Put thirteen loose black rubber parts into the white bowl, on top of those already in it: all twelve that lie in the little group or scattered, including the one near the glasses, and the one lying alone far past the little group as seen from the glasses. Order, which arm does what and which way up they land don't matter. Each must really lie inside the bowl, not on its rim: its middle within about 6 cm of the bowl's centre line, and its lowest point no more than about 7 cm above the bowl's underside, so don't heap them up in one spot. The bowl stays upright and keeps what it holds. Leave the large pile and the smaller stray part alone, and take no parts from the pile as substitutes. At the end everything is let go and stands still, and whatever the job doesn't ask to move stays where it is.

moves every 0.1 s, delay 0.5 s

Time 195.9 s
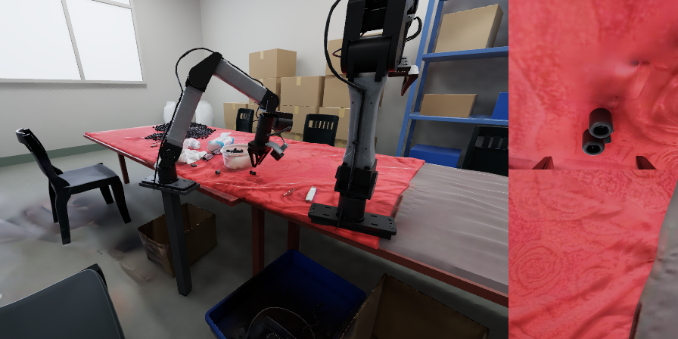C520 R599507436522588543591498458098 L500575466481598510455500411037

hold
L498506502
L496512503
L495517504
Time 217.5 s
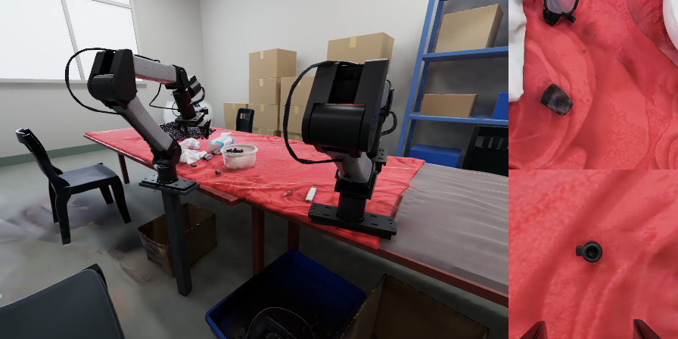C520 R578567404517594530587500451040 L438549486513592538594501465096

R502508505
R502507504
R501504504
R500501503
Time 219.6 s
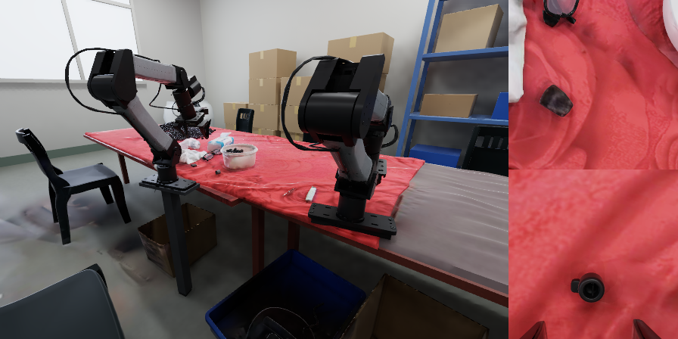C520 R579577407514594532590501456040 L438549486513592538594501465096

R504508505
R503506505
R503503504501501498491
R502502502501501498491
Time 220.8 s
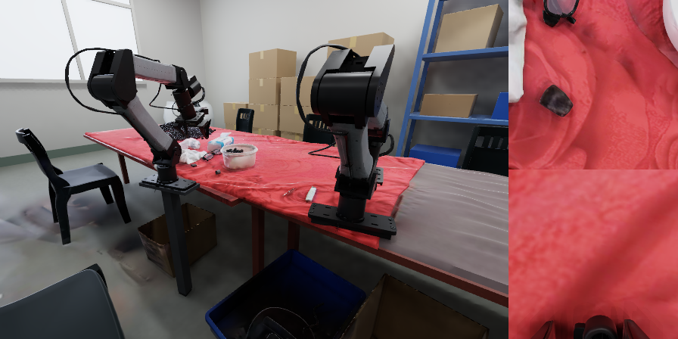C520 R580582411514593533590502456032 L438549486513592538594501465096

R500500499500500500482
hold
hold
R493491503
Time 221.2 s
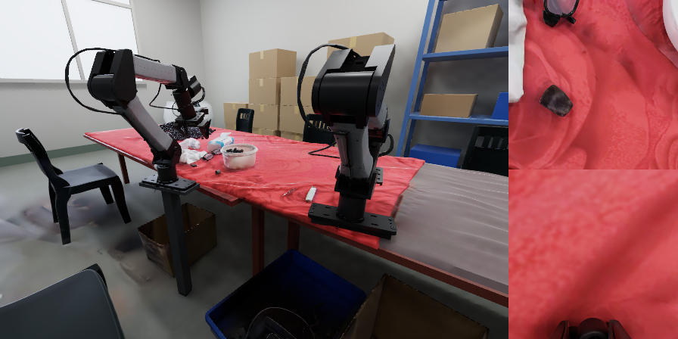C520 R580582411515593533590501455019 L438549486513592538594501465096

R487480507
R478474514501498500490
R475469521502499500490
R474470523503500500490
R482477516502503500490
R483480517501505500490
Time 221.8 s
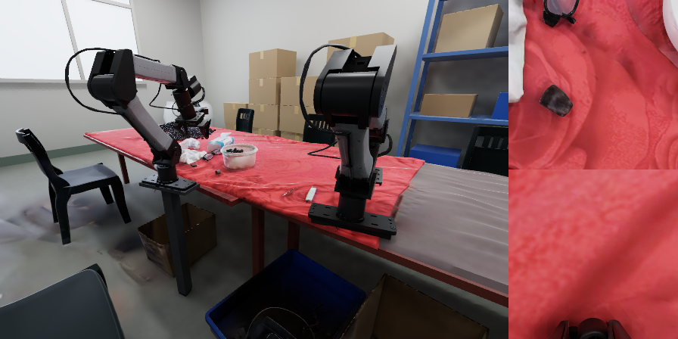C520 R578582412514594532591501458019 L438549486513592538594501465096

R480481520501504499490
R474478527503502499490
R481479524504503499490
R482479526505504499490
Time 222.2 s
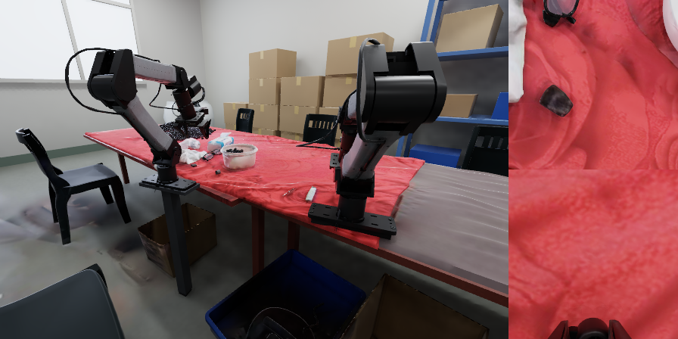C520 R568573419511592537594502466019 L438549486513592538594501465096

R479479529506503499490
R472477535507501499490
R479479531507502500490
R478479531507501500490
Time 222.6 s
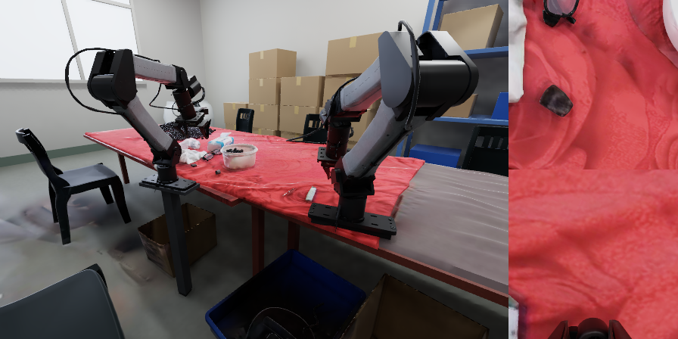C520 R560571424511593535595501469019 L438549486513592538594501465096

R476480532506501500490
R469480536506498499490
R476482531506500500490
R476482530507500500490
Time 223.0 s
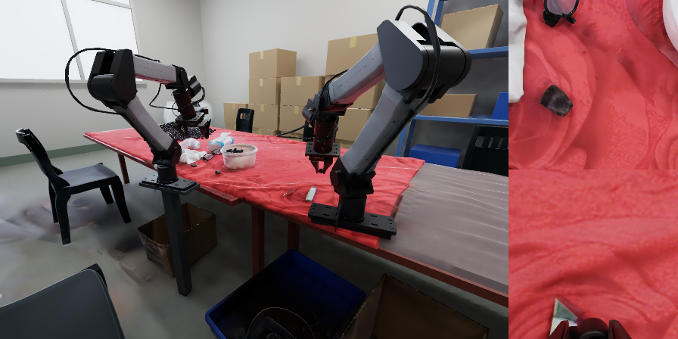C520 R552567431511592536596500471019 L438549486513592538594501465096

R474482531506499499490
R468482535506497499490
R474484531506498499490
R475484530506499500490
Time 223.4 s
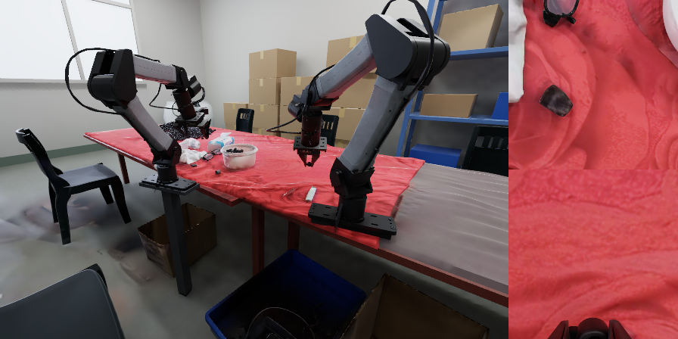C520 R543564439510592539597501474019 L438549486513592538594501465096

R473485531505499499490
R467484535505497499490
R474486529505498499490
R475487528505498499490
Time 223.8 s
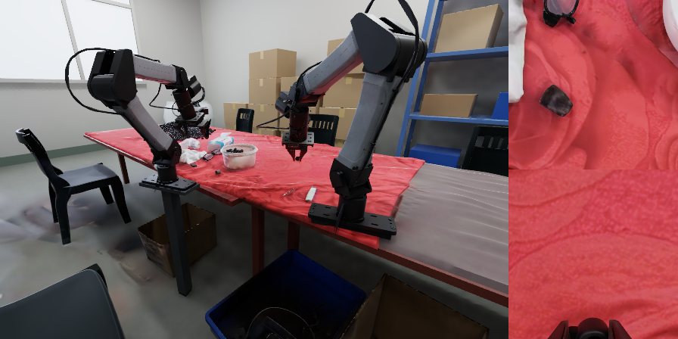C520 R535561447509590542597501478019 L438549486513592538594501465096

R473488529505498499490
R467488534505497499490
R473490527504497499490
R474490528504497499490
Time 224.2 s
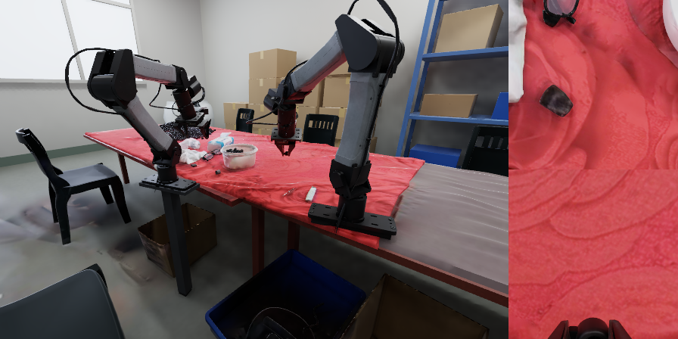C520 R525559455507589545598501481019 L438549486513592538594501465096

R472490529504497499490
R466490534504496498490
R473492526503496498490
R475495525503496497490
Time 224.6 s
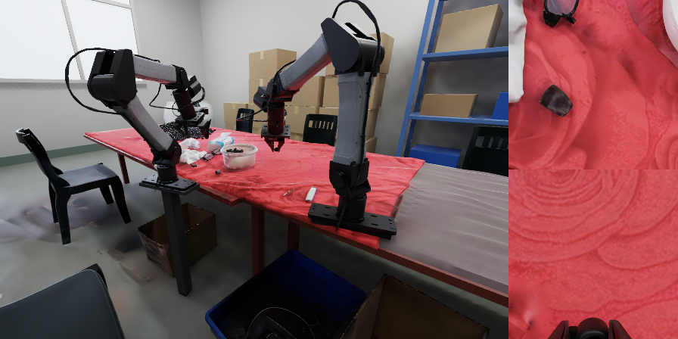C520 R517557463506588547599502485018 L438549486513592538594501465096

R475496525503496497490
R468496531503495497490
R473497525503496497490
R474499524503495497490
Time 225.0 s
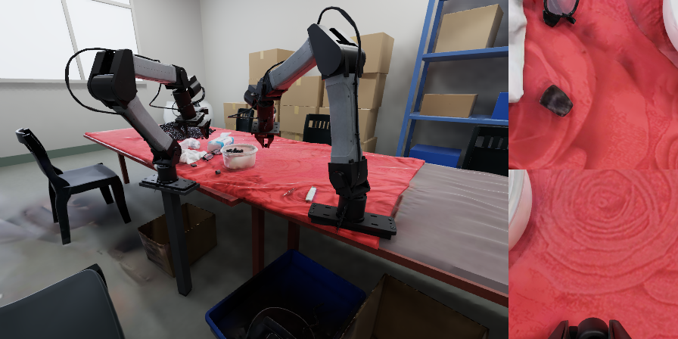C520 R507556472503586550599504488018 L438549486513592538594501465096

R474500525503495496490
R468501531503495496490
R474501524502496496490
R475506522502495496490
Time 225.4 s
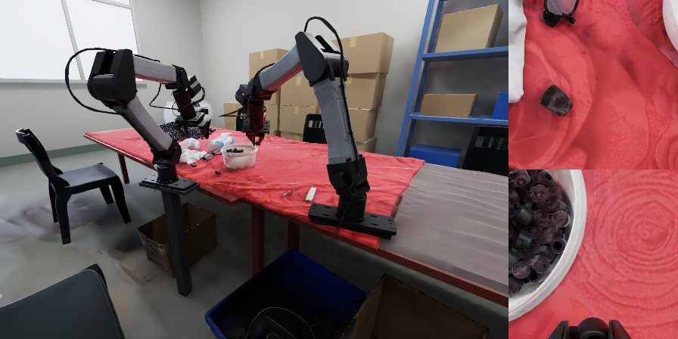C520 R498555481501585552600504492018 L438549486513592538594501465096

R475509522502495496490
R470511528503495496490
R471521526503495496490
R475528521502495496490
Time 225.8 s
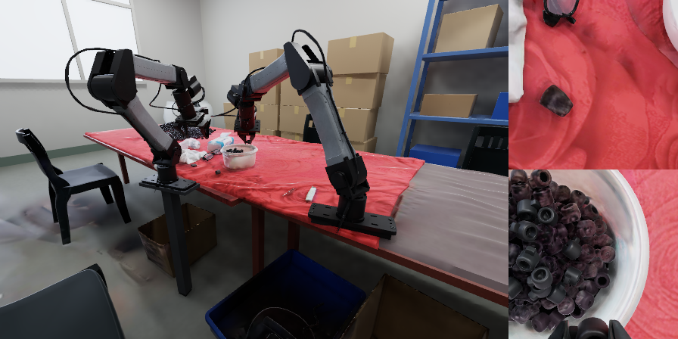C520 R489556489499584555600504496018 L438549486513592538594501465096

R484528514501496496490
R488522512502497498490
R492509509503498499514
R493500508504498500507
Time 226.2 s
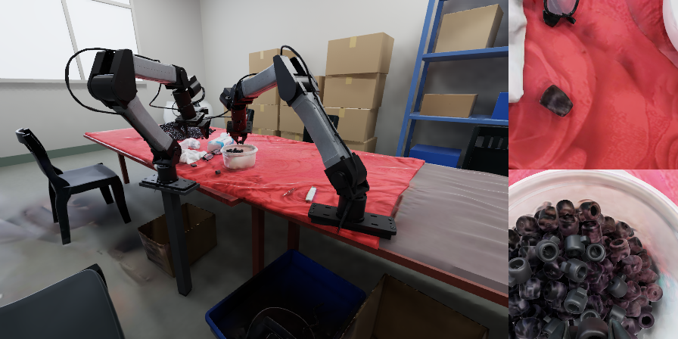C520 R480559497497582557600503500018 L438549486513592538594501465096

R494499507503498500505
R495500505
R496501504
R495501504
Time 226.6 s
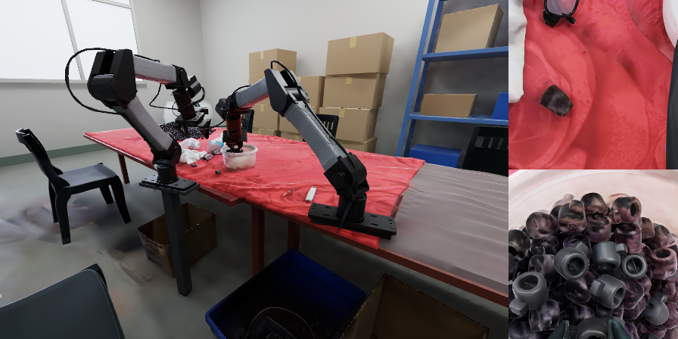C520 R477567499499583555600500503019 L438549486513592538594501465096

R496501504
R497492502
R499483499501498500500
R503473494497491499500
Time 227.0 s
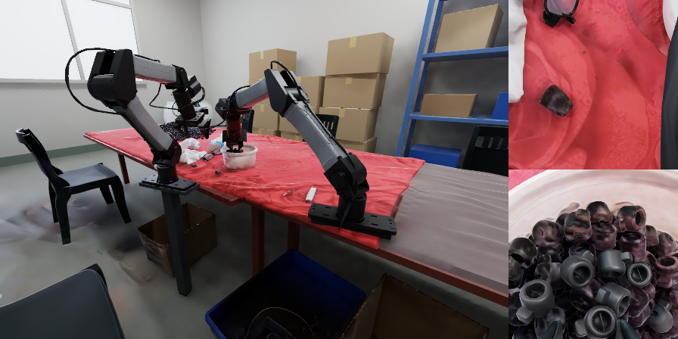C520 R477567499498583556600500503025 L438549486513592538594501465096

R508466489494484498500
R513458484491479498540
R517449482490477498540
R520439482491476499540
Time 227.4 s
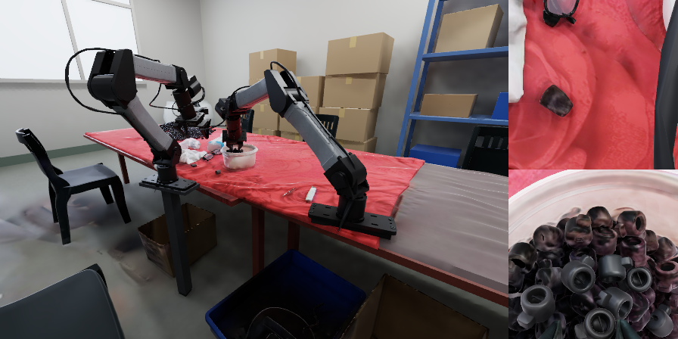C520 R476566500498582557600500504025 L438549486513592538594501465096

R520437480491475500532
R520442475490474499523
R519448472488474498507
R516464474490481498500
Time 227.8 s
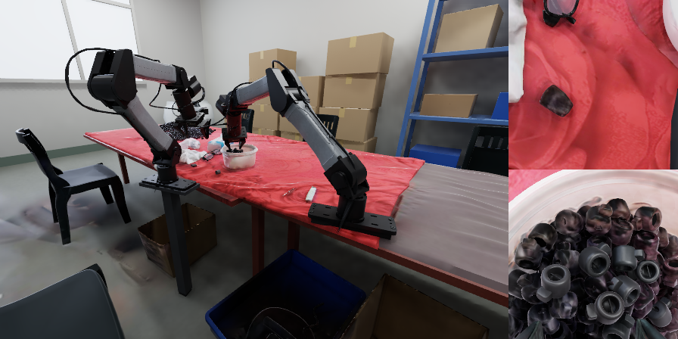C520 R477562497492587549598497522064 L438549486513592538594501465096

R512486478491488498500
R511514478488493495500
R510514482489496496500
R508509488492498498500
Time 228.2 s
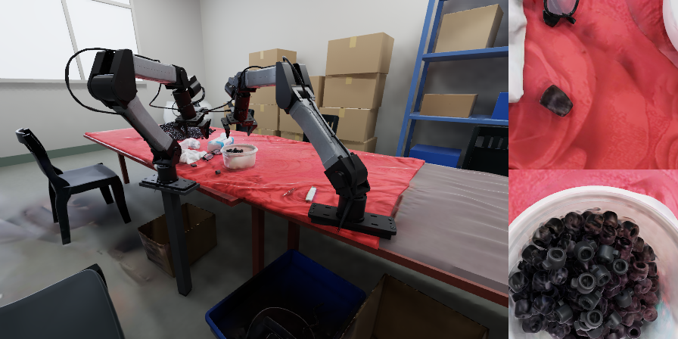C520 R481544496481589542590499544095 L438549486513592538594501465096

R506507491494499499500
R505504495496500500500
R504502498
R503501499
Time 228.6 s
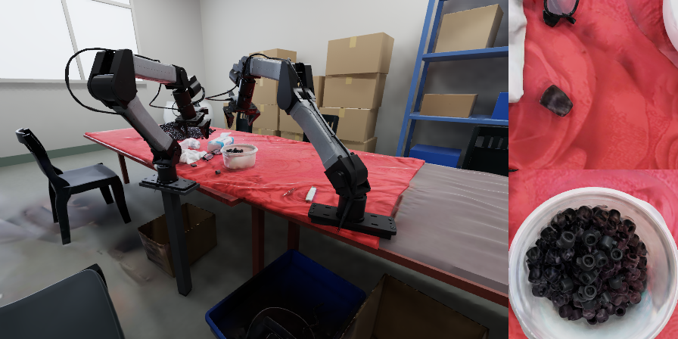C520 R482539493479590538585498552095 L438549486513592538594501465096

R502501499
hold
hold
hold
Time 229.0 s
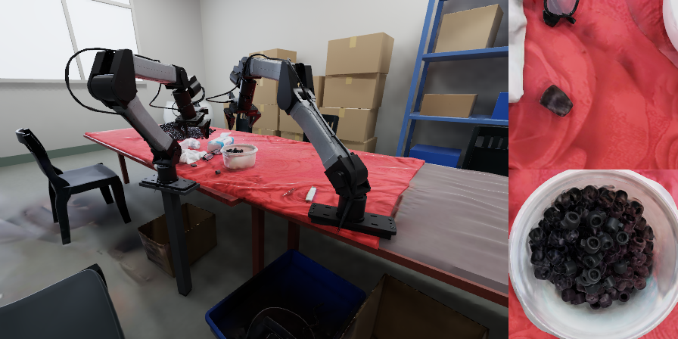C520 R483540491479592534585500553095 L438549486513592538594501465096

R499498501
R499498501
R499498501
R499497501
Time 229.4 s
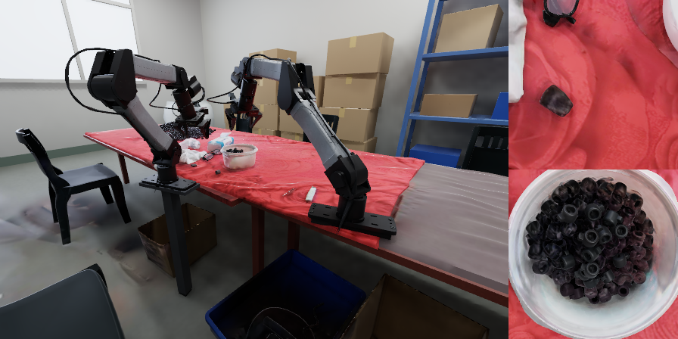C520 R484541490479592532585501553095 L438549486513592538594501465096

R499497501
R499497501
R499497501
R500497500
R500497500
R500498500
R500498500
hold
R500498499
R500498499
hold
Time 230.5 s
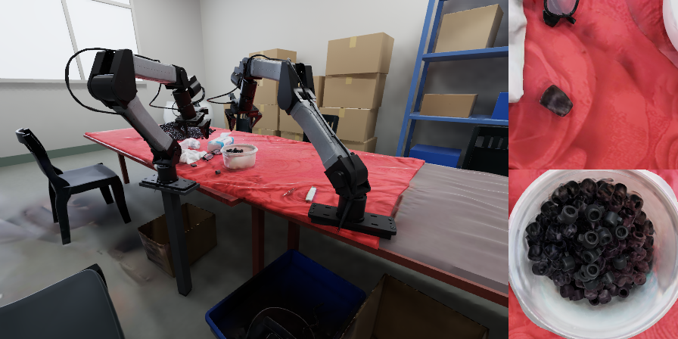C520 R484541491479592533585501553095 L438549486513592538594501465096

hold
hold
hold
hold
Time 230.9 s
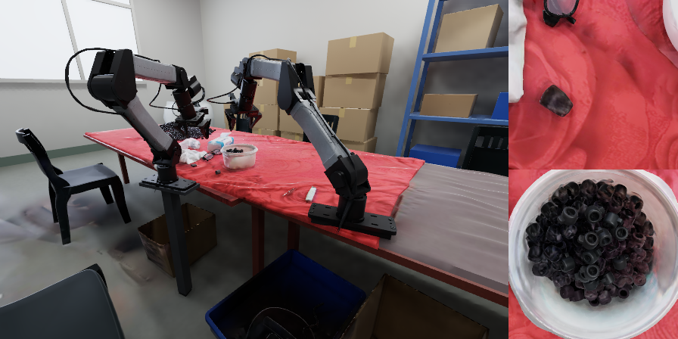C520 R484541491479592533585501553095 L438549486513592538594501465096

hold
hold
hold
hold
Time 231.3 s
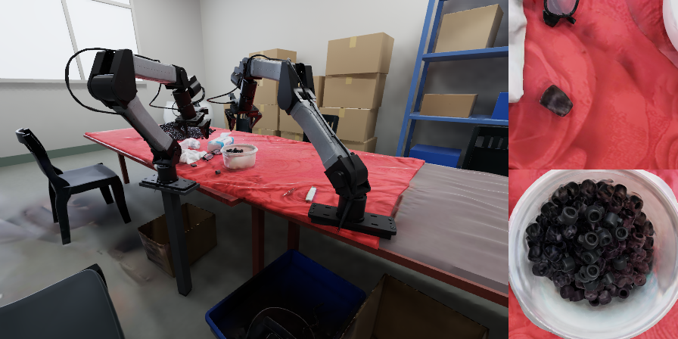C520 R484541491479592533585501553095 L438549486513592538594501465096

done
